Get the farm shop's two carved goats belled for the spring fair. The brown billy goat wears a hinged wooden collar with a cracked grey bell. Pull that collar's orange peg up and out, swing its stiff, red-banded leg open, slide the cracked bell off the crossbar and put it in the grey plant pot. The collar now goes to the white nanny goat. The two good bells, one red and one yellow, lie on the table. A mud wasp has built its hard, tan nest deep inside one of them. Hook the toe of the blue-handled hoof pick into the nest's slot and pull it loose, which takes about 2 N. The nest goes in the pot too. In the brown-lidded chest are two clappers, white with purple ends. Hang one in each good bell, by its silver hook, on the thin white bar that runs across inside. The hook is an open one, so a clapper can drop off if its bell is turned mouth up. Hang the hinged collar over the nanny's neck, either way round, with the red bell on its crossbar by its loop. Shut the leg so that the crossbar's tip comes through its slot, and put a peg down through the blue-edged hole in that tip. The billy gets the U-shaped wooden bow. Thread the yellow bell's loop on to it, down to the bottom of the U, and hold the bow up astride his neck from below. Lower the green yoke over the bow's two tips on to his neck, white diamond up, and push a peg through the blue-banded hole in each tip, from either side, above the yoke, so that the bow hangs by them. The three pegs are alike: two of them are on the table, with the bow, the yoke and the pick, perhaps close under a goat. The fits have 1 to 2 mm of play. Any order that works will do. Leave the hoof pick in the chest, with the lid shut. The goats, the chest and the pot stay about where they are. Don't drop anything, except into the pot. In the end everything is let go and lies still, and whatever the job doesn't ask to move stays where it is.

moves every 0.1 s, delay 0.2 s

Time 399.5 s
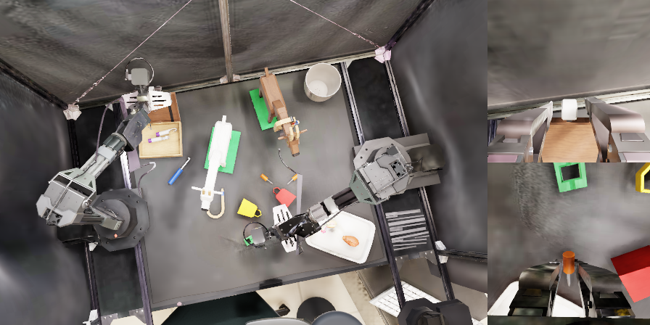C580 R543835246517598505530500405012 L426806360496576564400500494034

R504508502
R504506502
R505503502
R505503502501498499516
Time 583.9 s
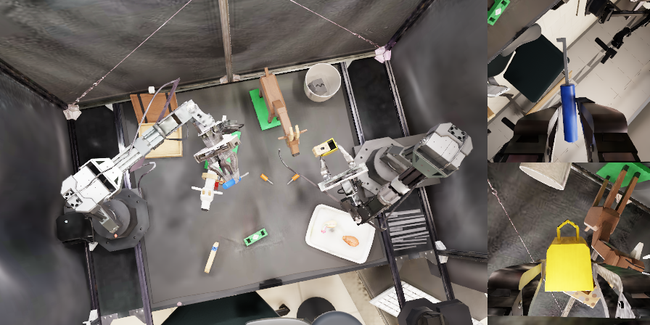C580 R569785309464509593584460537050 L494760277548532418431572488014

R512505540502506500490 L479511517514506498490
R510505541502506499490 L478511518514506497490
R509505538502505499490 L479510517514505498490
R508505539503505499490 L479511517514505498490
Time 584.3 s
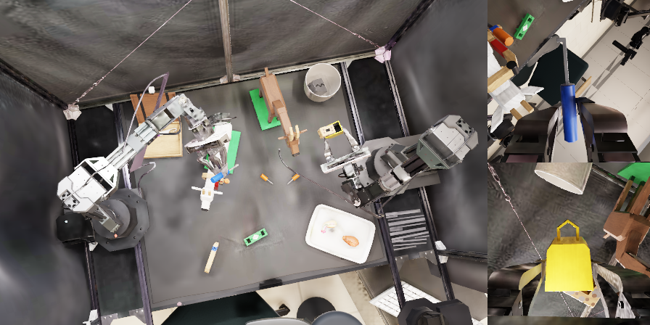C580 R573785323471508595587461530050 L486764283542544421432573505014

R507506540502504499490 L478513518514506498490
R507506537502504499490 L479513516513506498490
R507506538502503498490 L478515517513506499490
R507507539502503497490 L478516516513506499490
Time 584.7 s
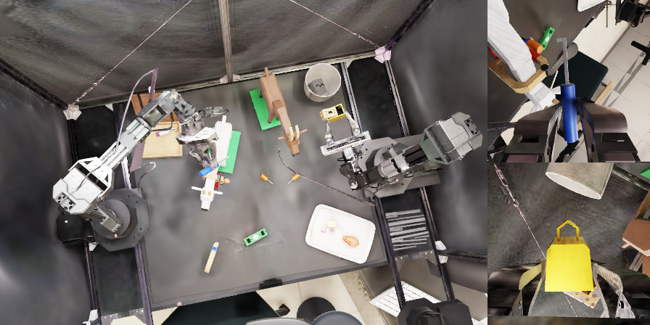C580 R575787337476506597589462524050 L478768288539555426435573521014

R508507538501503497490 L479517515512506500490
R509508538501503497490 L478518515512506500490
R509509538501502497490 L478520515512506500490
R510510537500502497490 L479520514512506500490
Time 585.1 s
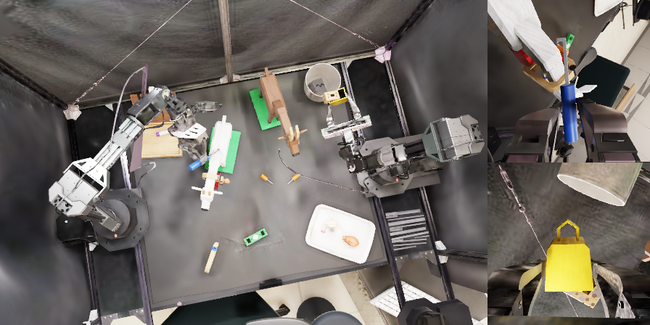C580 R578788351480504598590461520050 L470773293534565432438570536014

R511513536500502496490 L479522514512506500490
R512516536499502496490 L479524514513506500490
R512516533499501496490 L480523512511506500490
R511517529499501493490 L478526513513507501490
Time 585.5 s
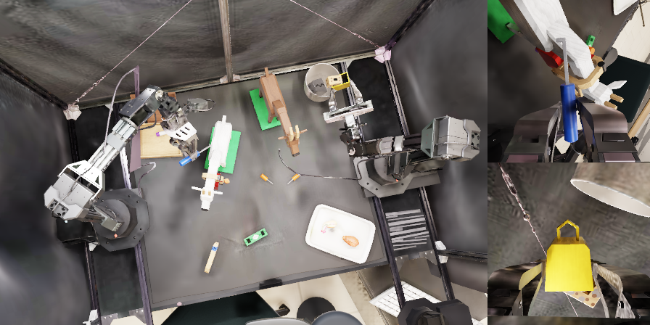C580 R581790364483503599590461517050 L463779297530574440442564550014

R511518526500501490490 L475530514514508501490
R508515517499501491490 L482524511511506501490
R504510510500500488490 L481525512511506500490
R500506504502500484490 L478530512513508500490
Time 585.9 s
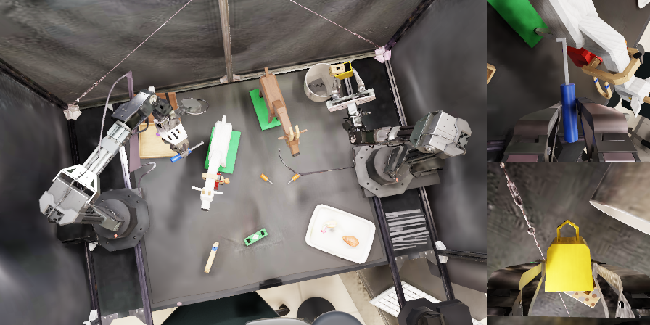C580 R585793372485504599588455515050 L456786300526582449446556562014

R500505502502500486490 L482524511511506501490
R501504502502501485490 L481525512511506501490
R501503502503501482490 L478530512513508501490
R502503502502501486490 L482525510510506501490
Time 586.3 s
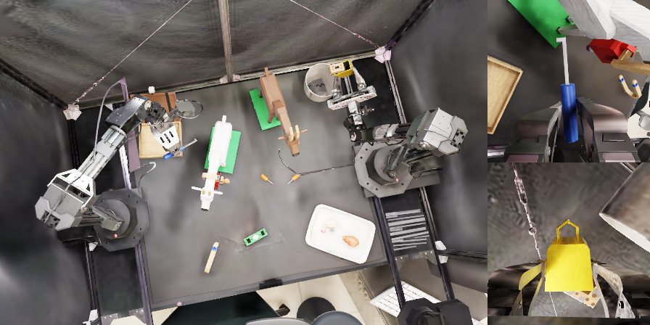C580 R586795374485504599580442515050 L450793304523588459451547574014

R501502502502501485490 L481526511511506501490
R501502501503501481490 L479530513513508501490
R501502502502501485490 L483525511510506501490
R500502501502501485490 L481526511511506502490
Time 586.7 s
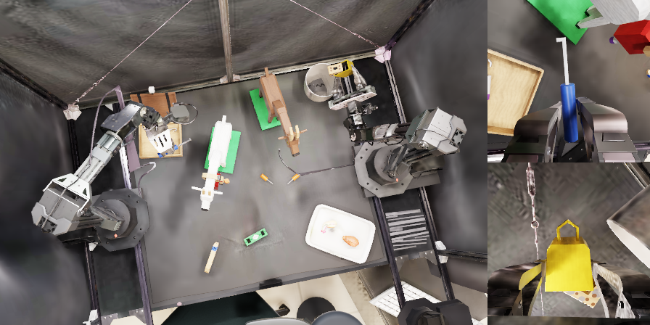C580 R586794374486503599565425512050 L442803307520594471459535585014

R498502501503501482490 L478530512513508502490
R498502501502501486490 L482524510510507501490
R497502501503501485490 L480525511510507501490
R495501500503500482490 L478530512512508502490
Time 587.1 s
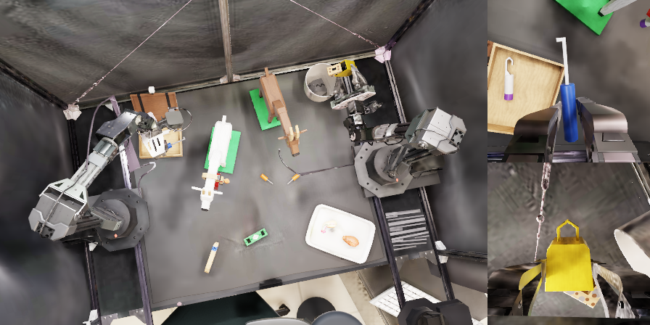C580 R586794374487502599551415509050 L436810311518597483466522591014

R496501500502500485490 L483524510510506502490
R495501499502500485490 L482526510510506501490
R495501499503501481490 L480530511512508501490
R494500500504501478490 L481537510511507502490
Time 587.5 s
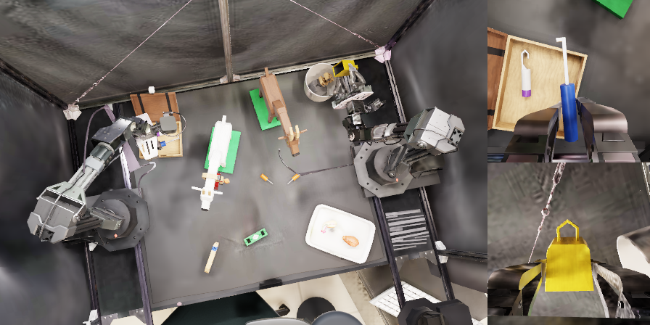C580 R586794374487501599535407506050 L430818314517598494473510596014

R494501500504501477490 L485539507508505502490
R494501500504500477490 L492538503503503502490
R493502499504500477490 L495536500
R491503499504500477490 L498528499
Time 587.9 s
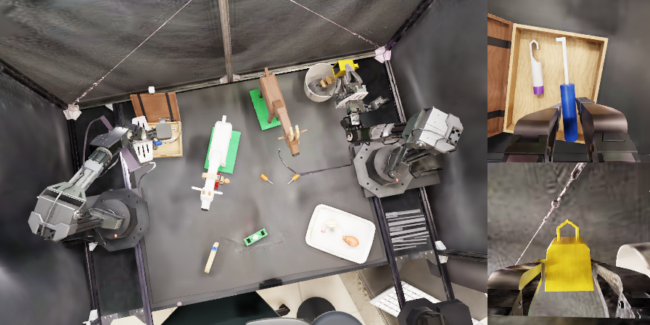C580 R584792374488499599509400500050 L425828317517598505480498598014

R490503498504500477490 L498521498
R490504499504501478490 L498514498
R490504499504501478490 L498510497
R490504499504500477490 L497509497498501501514
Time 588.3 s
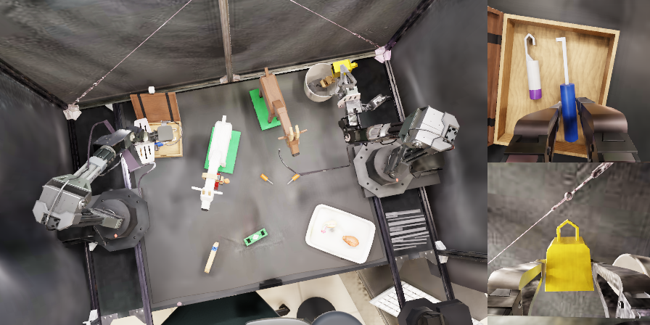C580 R582792373487497599485401495050 L425834317517598506479498598014

R490504498503500477490 L498508497498501501512
R489505498504500477490 L497508497498500501509
R489505498504501477490 L497508497
R489506498504501477490 L498506498
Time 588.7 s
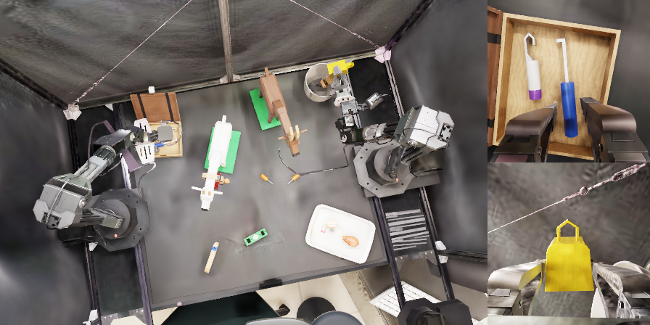C580 R579793373486496599459409490050 L425834317517598505479498598025

R488506498504501478490 L499503499
R488507498503500478490 L499502499
R489507498503500480490
R492506498502500485490
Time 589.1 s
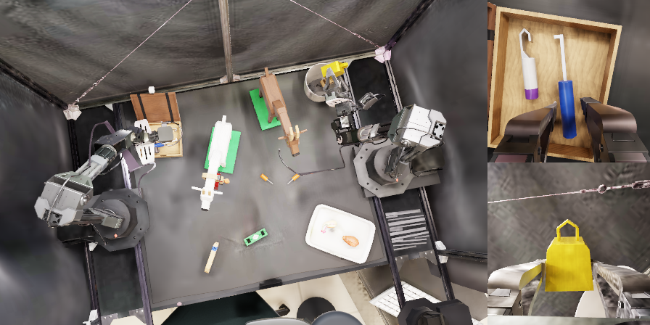C580 R575794372485494599433427486050 L425836317516599504479499598025

R492505498503500486490
R491505499503500484490
R492506499502501486490
R493505499502500489490
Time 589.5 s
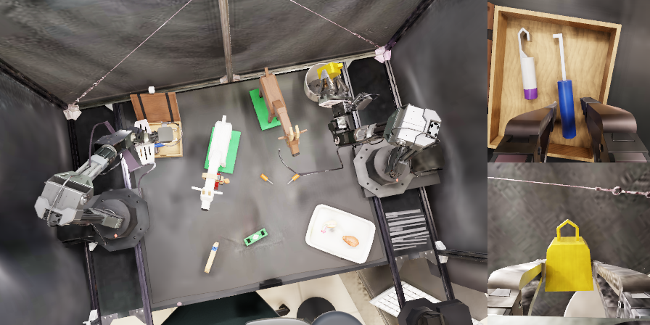C580 R572795371484493598421441483050 L425836316516599504480499598025

R494505498501500491490
R496504499501500494490
R496504499500500497490
R498504500
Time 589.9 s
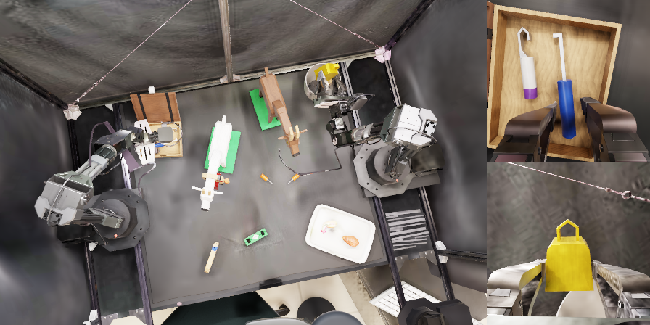C580 R571795371483493598415450482050 L424836316516599504480499598025

R498503500
R498503499
R499503500
R499502500
hold
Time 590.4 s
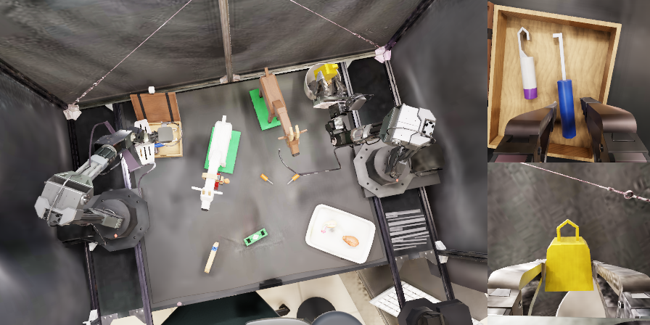C580 R571796371483493598415451482050 L424836316516599504480499598025

hold
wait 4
R500494500 L501495500
R500488500 L500491501
R500482500 L500482503
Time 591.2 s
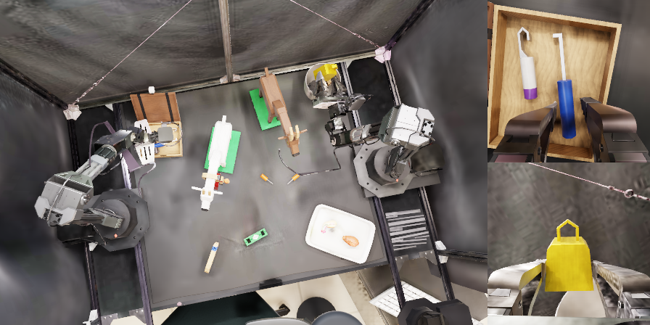C580 R570796371483494598414452482050 L424836316516599504480500598025

R499480500 L501475506501499499500
R499485499 L500474513503498496510
R499492499 L500477517503497493510
R499496500 L499484521503496492506
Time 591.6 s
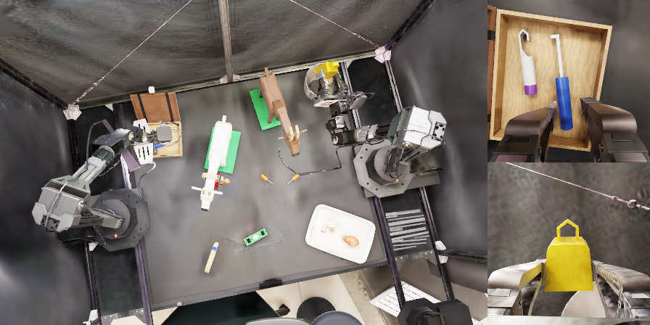C580 R571791371483494598414453483050 L424831316516599502480501598026

R499497500 L500489520503496492500
R499497500 L501492518503497493500
R499497500 L501495515502497494500
R499497500 L501497514502498495500
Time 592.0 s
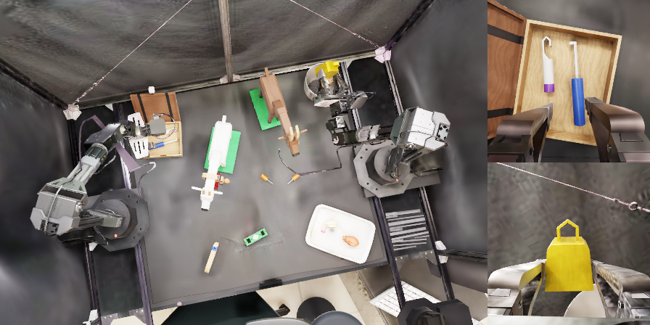C580 R571791371483494598414452483050 L423827321524597506477500597034

R499498500 L502498514502498496500
L502498514502498496500
L501498513502498496500
L501498513502498496500
